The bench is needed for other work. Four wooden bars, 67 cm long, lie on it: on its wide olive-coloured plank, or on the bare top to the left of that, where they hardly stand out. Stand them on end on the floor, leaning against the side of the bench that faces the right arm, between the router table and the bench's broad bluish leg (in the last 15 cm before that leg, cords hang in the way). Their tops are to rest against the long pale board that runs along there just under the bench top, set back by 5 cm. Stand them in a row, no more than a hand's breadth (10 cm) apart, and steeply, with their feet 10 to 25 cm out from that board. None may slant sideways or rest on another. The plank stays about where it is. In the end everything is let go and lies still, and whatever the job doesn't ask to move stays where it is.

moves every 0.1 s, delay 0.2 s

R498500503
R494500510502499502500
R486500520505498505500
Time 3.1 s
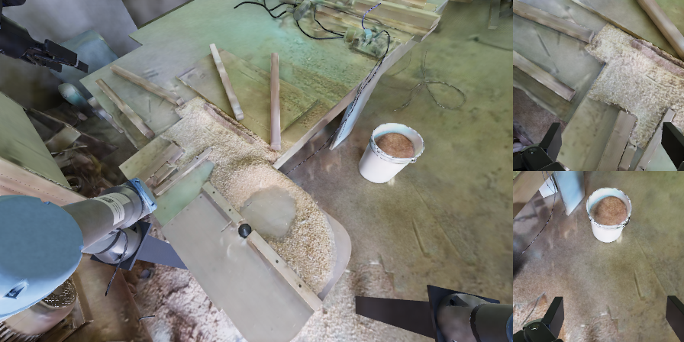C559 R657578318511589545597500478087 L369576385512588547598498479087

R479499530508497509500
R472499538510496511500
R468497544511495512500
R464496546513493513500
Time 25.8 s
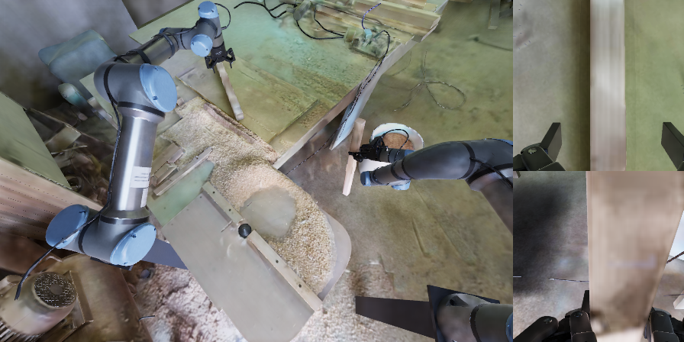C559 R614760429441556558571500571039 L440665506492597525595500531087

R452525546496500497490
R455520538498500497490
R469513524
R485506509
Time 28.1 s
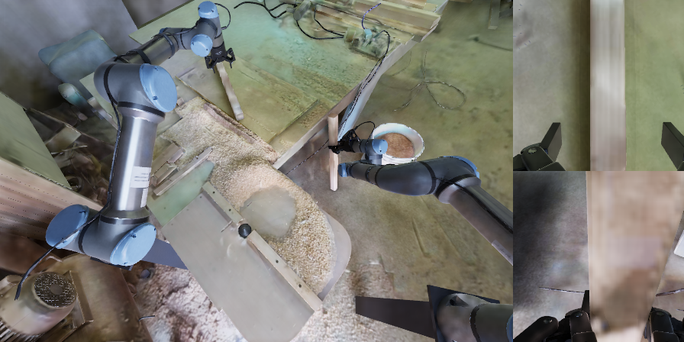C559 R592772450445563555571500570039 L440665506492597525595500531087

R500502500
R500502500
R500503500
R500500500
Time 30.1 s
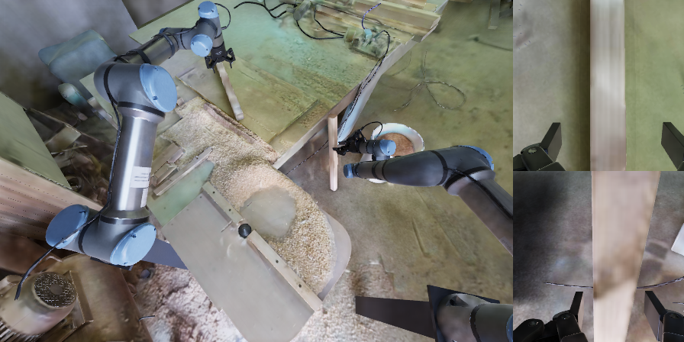C559 R599765442445563555571501570055 L440665506492597525595500531087

R520445472500502504532
R516444472499503505532
R510441474499504506531
R507441475500504505519
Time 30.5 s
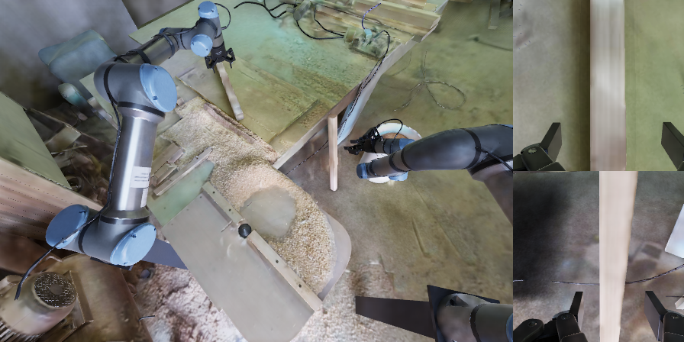C559 R609744430444561556573504569068 L440665506492597525595500531087

R504439476500504505507
R503439476500504505500
R502439477500504505500
R502439478500503505500
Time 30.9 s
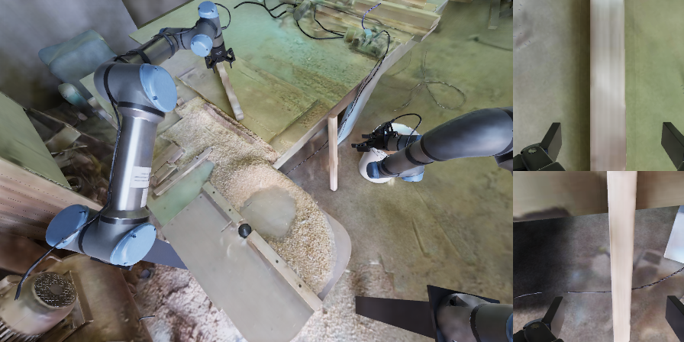C559 R610723420443557559576509565087 L440665506492597525595500531087

R501439478499503505500
R501438477499503506500
R500438477500504506500
R500439477500504505500
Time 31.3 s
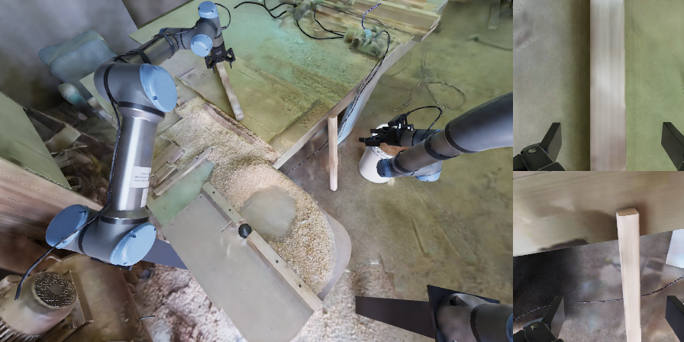C559 R611704413442555560577514562087 L440665506492597525595500531087

R500439477500504505500
R500439477499503505500
R499439477499503505500
R500440477499504505500
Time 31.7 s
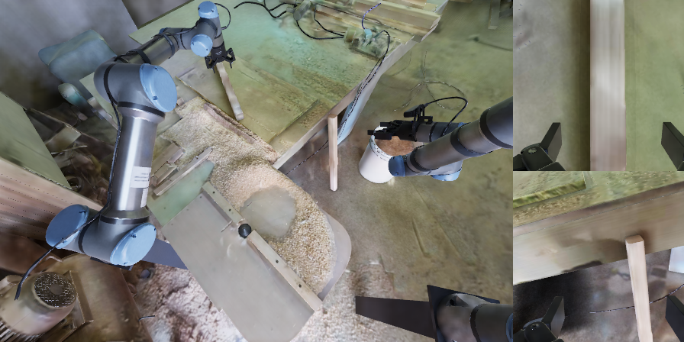C559 R611679403441551563579520557087 L440665506492597525595500531087

R500439477500504505500
R500440477500504505500
R499439477500503505500
R499440477499504505500
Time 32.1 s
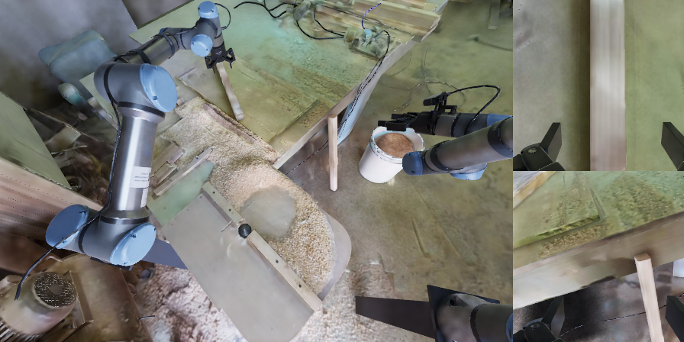C559 R611657395441547565580526554087 L440665506492597525595500531087

R499440477499504505500
R499440476499504505500
R500440476500503506500
R500440477500503506500
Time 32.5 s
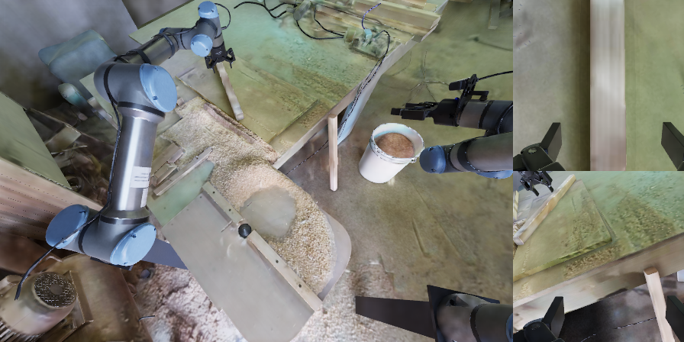C559 R610635386441544568581532549087 L440665506492597525595500531087

R500441477499503505500
R500440476499504505500
R499441476499504505500
R499441476500504505500
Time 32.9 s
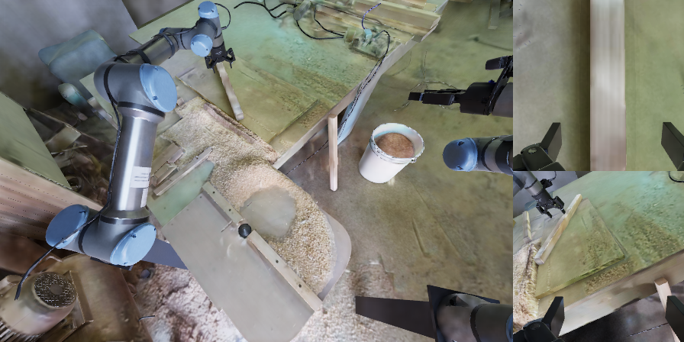C559 R610616379441541570581537546087 L440665506492597525595500531087

R499441476499503505500
R500440476499503505500
R500440477499504505500
R500439477500504505500
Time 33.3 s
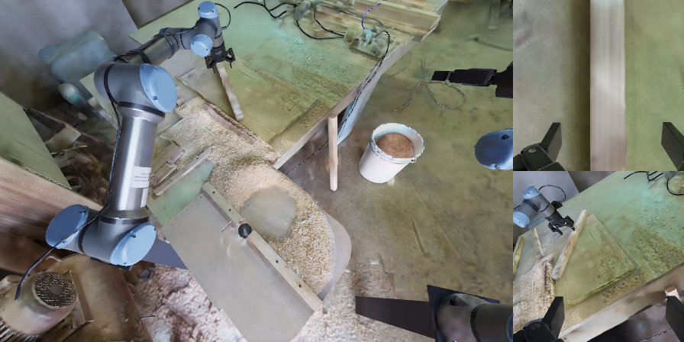C559 R610595370442538572580543542087 L440665506492597525595500531087

R499439477500504505500
R499439477500503505500
R499462485500502503500
R500483493
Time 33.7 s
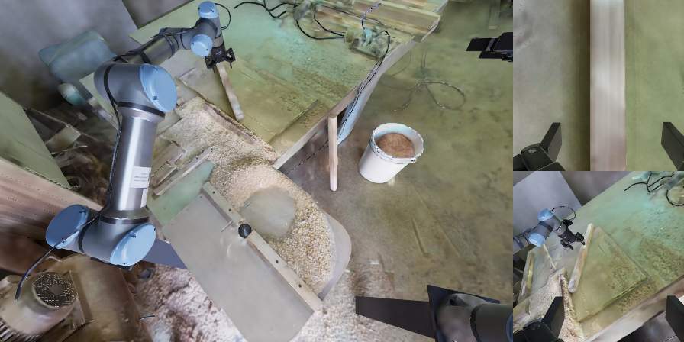C559 R610573362443535574579548538087 L440665506492597525595500531087

hold
hold
L500505502
L499511503
L499515505
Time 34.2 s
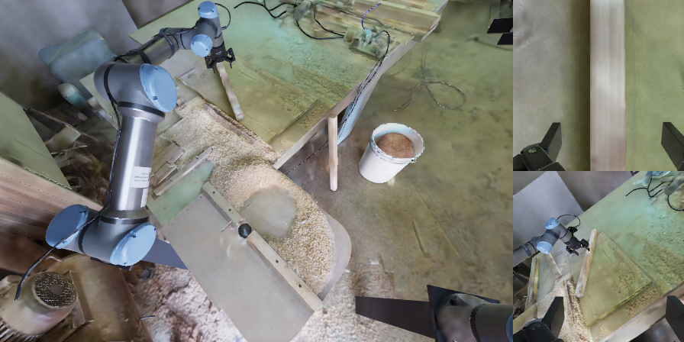C559 R610566359443534575579550537087 L440666506492597525595500531087

L498515505500501500500
L498512504
L498511504
L498512505
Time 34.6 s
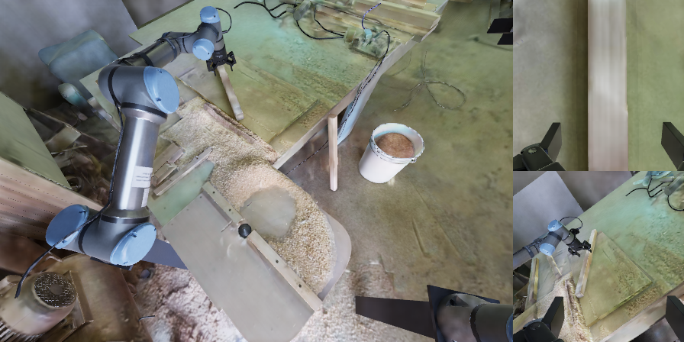C559 R610566359443534575579550537087 L440671507492597524595500531087

L498515506
L498515505
L498516505
L497516505
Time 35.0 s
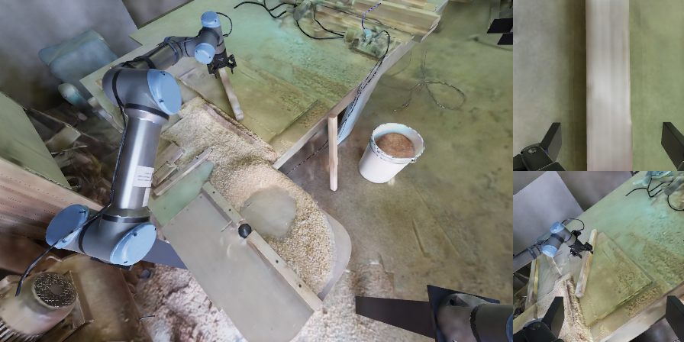C559 R610566359443534575579550537087 L439675509492597524595500530087

L498510504
L499503502500500500460
L499499501500500500460
L499500500500500500460
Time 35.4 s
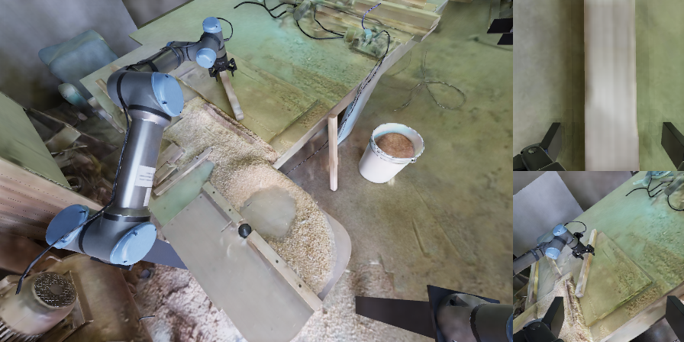C559 R610566359443534575579550537087 L439680510492597524595500530087

L499500501500500500460
L499500501500500500464
L499499501500500500473
L499500500500500500481
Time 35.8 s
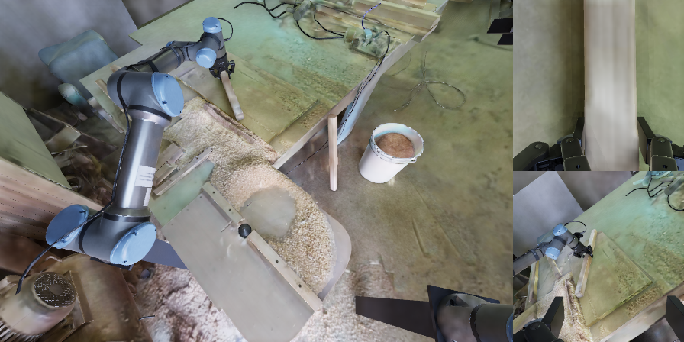C559 R610566359443534575579550537087 L439680510492597524595500530043

L499500500500500500481
L499500500500500500481
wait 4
L499496500
L499492500
L500480500
L501467501
L506449497
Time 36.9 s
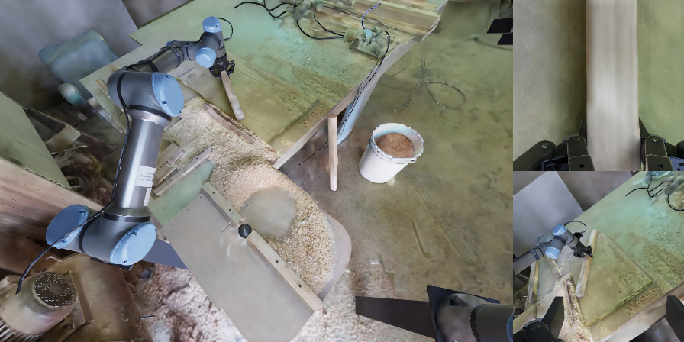C559 R610566359443534575579550537087 L439680509492597523595501530039

L511439492
L516434486
L518434485
L512457490
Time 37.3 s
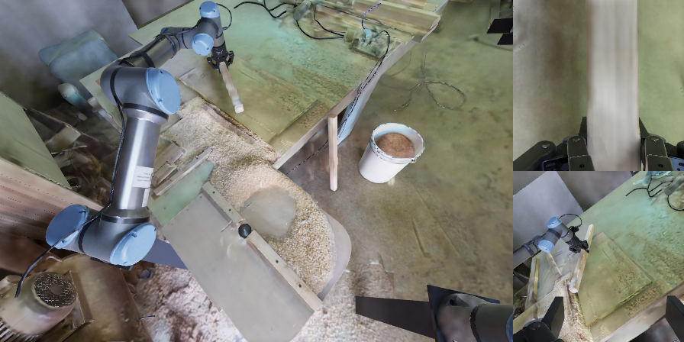C559 R610566359443534575579550537087 L441664507492597523595501530039

L505478497
L499495501
L499496501
L499495501
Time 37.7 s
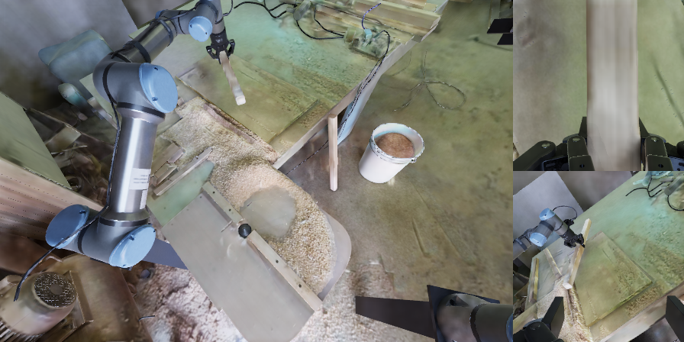C559 R610566359443534575579550537087 L445651504492597523595500530039

L499495501
L499495501
L499495501
L504494501502501500490
L518492499504504499490
L540490495506508498490
L563488490509512497490
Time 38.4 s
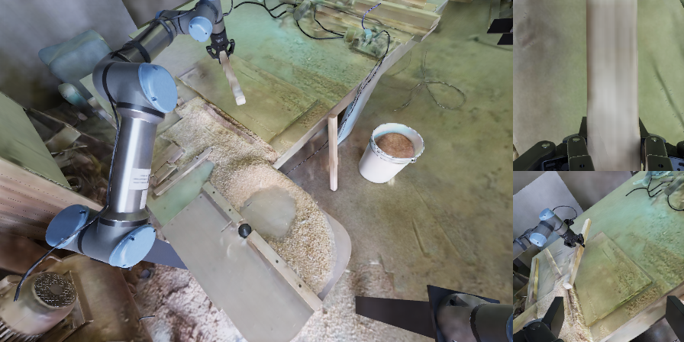C559 R610566359443534575579550537087 L447651504493596525596500529039

L582484483511516496490
L598480474514520495490
L611475464516523494490
L621471452518525493490
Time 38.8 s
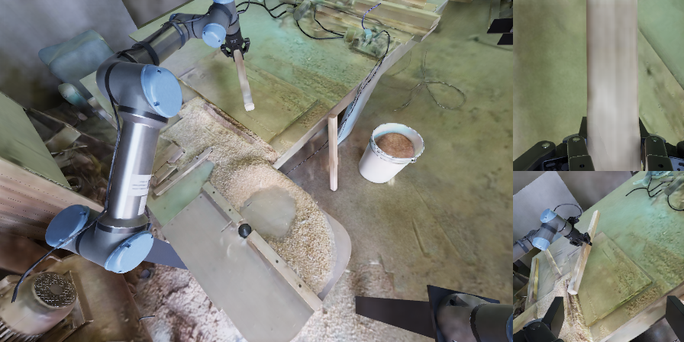C559 R610566359443534575579550537087 L474646498503593538599493510039

L626466438519527493490
L628462423520528492490
L625459409520529491490
L579472438513518494490
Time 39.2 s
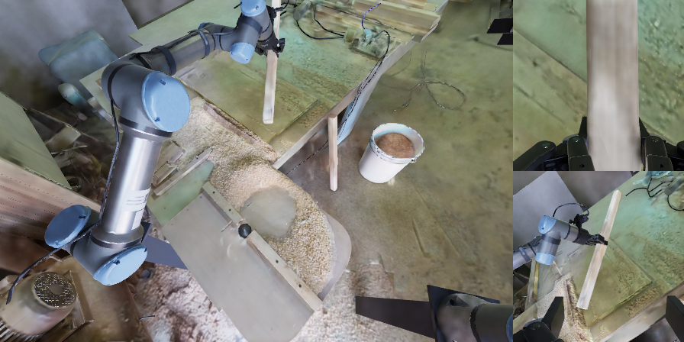C559 R610566359443534575579550537087 L514638481523582552597486479039

L573470431513518494490
L577465416516520492490
L568470423514519493490
L558469421513518493490
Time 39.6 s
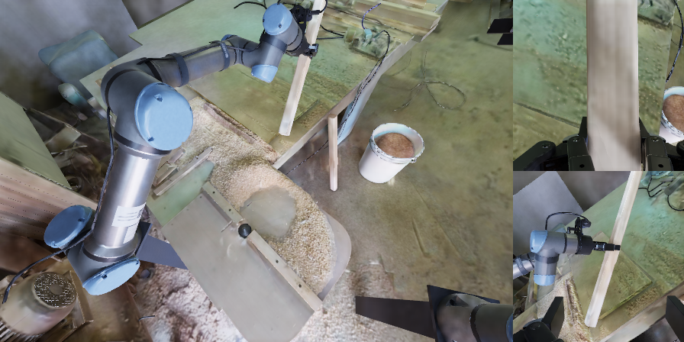C559 R610566359443534575579550537087 L547627454545569558586485451039

L556466409515518492490
L551469417512516492490
L540470421512515492490
L536469416512515492490
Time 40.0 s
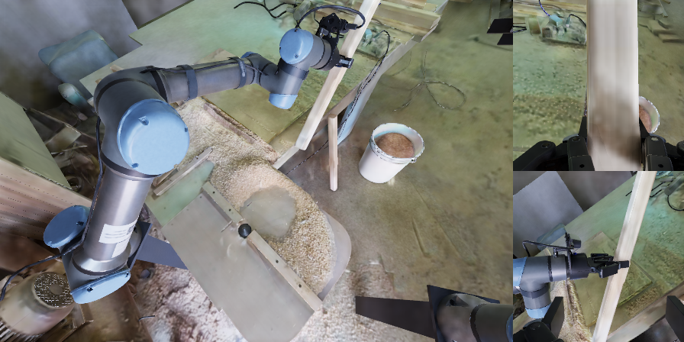C559 R610566359443534575579550537087 L573614416567550554567489427039

L543461386516520490490
L531466401513516491490
L520472419511513492490
L513478438508510493490
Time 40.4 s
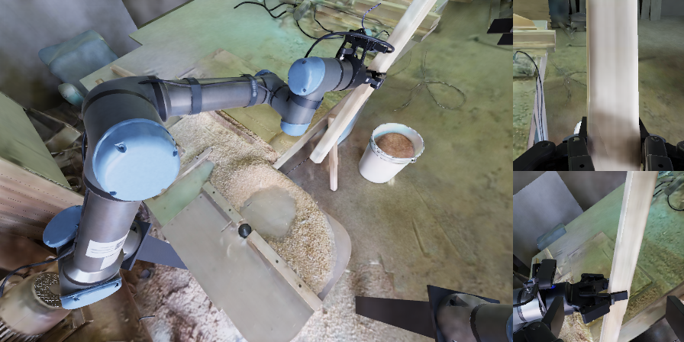C559 R610566359443534575579550537087 L584605388580537547553495415039

L506485462505506496490
L502492484503503498490
L500496496
L499497500
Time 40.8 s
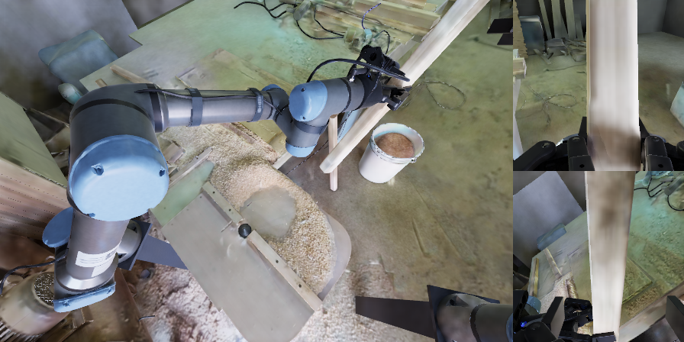C559 R610566359443534575579550537087 L589598367587527541542499409039

hold
hold
L500498500
L500498500
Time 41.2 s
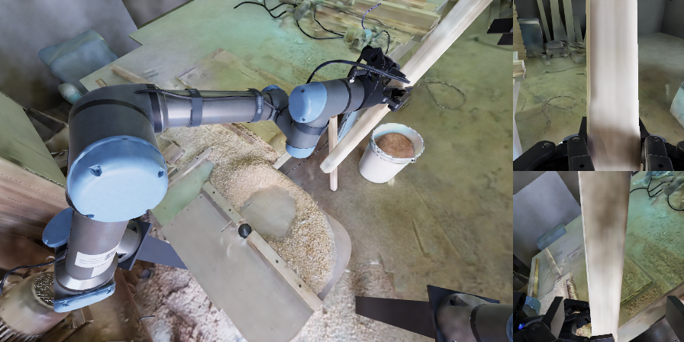C559 R610566359443534575579550537087 L589598367588526540542500409039

L500498500
L500498500
R488507518 L500498500
R463522548
R451529560
R467520538
R490506512
hold
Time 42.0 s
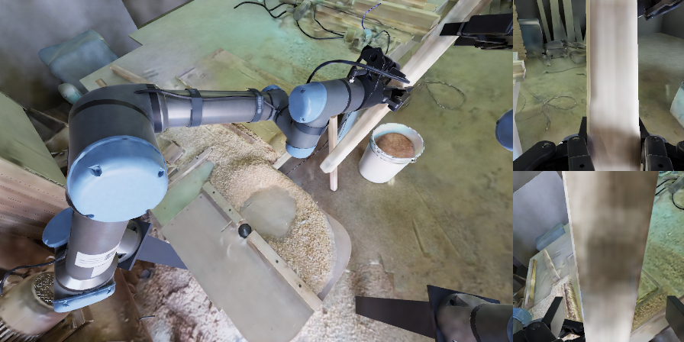C559 R597574375443534575579550537087 L589598367588526540542500409039

hold
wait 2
R500499500500500501460
R500500500500500501460
R500500501500500500460
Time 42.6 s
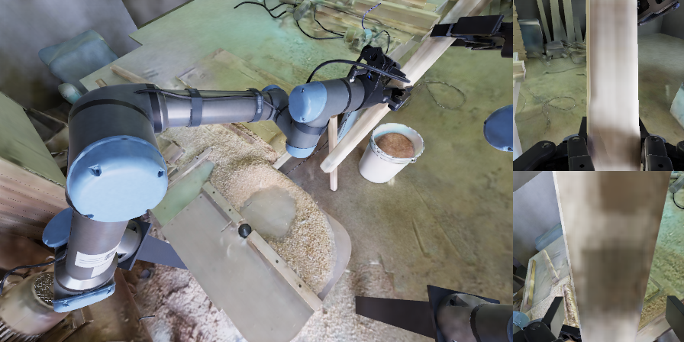C559 R597573375443534575579550537086 L589598367588526541542500409039

R500501501500500500460
R500501501500500500463
R500501501500500500474
R500502500499500500478
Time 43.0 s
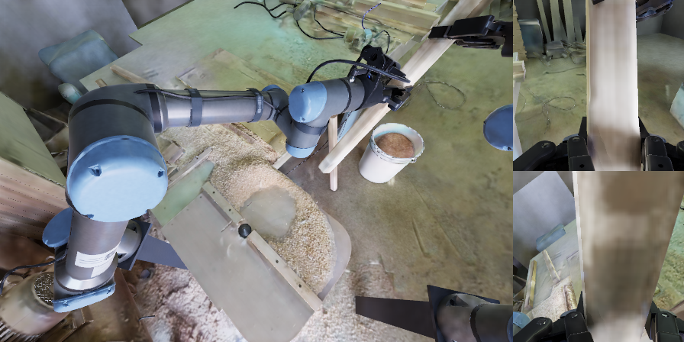C559 R597573375443533575578550537044 L589597367588526541542500409039

R500502500499500500478
R500502500499500500478
hold
hold
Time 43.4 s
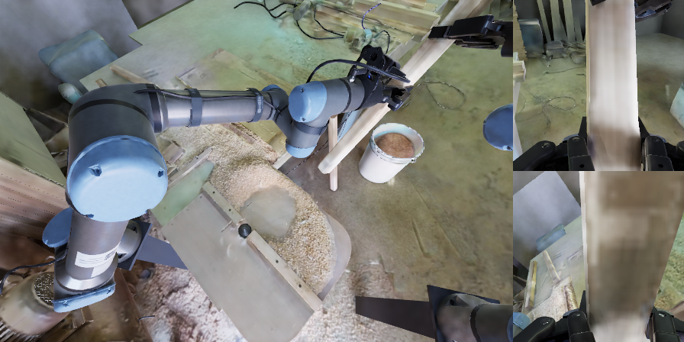C559 R597573375443534575578550537042 L589598367588526541542500409039

L500500500500499500540
L500500500500499500540
L499499500500500500540
L499502500499500501539
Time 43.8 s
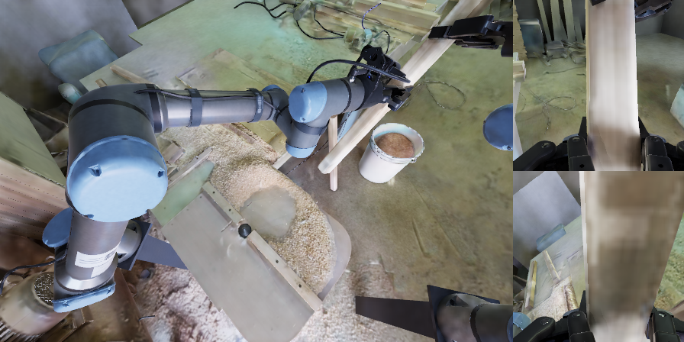C559 R597573375443534575578550537042 L589597367588525541543500410048

L497500499499500501527
L494500498499500501514
L487492494
L481486491
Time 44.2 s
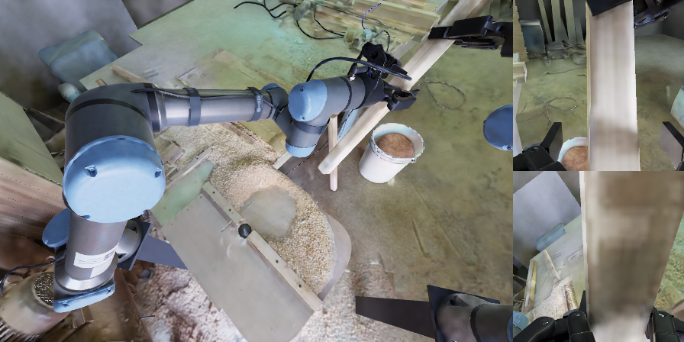C559 R597574375443534575578550537042 L588596367588525541542500409086

L474478489
L471476488
L480486492
L492497498
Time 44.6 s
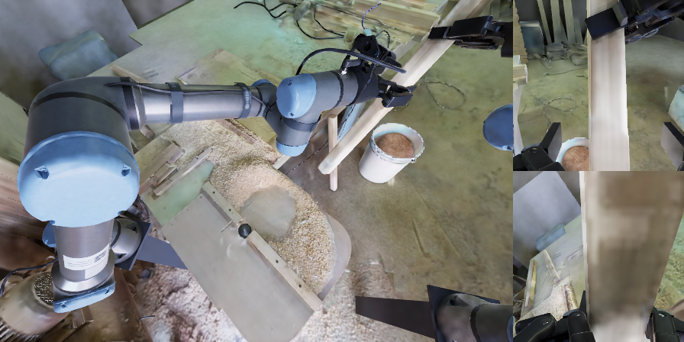C559 R597574375443534575578550537042 L580587362588525541542500409087

L500506501
L500506501
L500507501
L500507501
L500507501
L500507501
L499509508499499502500
L493513528498496503500
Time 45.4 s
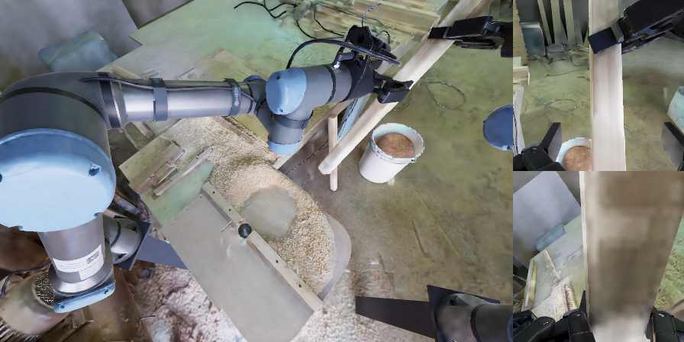C559 R597574375443534575578550537042 L578585361588525541542500409087

L484519557496492505500
L472526587494488507500
L457535613491484509500
L439542634489480510500
